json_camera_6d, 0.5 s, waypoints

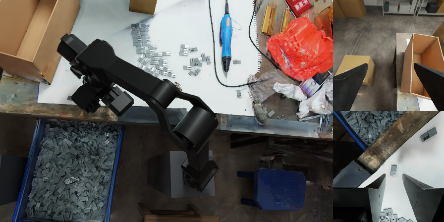R -184 -53 768, -16 23 96, -72 -69 5, 31. L -483 -217 493, -14 -61 78, 98 3 19, 85. Camera 803, 18 -22 -96
{"right": {"position": [-0.184, -0.053, 0.768], "rotation": [-0.670, 0.689, -0.276, -0.725, -0.687, 0.046], "gripper": 0.031}, "left": {"position": [-0.483, -0.217, 0.493], "rotation": [0.137, -0.790, -0.597, 0.981, 0.025, 0.192], "gripper": 0.085}}

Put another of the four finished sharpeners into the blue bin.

{"right": {"position": [-0.187, -0.049, 0.799], "rotation": [-0.747, 0.606, -0.274, -0.645, -0.760, 0.079], "gripper": 0.030}, "left": {"position": [-0.483, -0.217, 0.493], "rotation": [0.137, -0.790, -0.598, 0.981, 0.025, 0.192], "gripper": 0.085}}
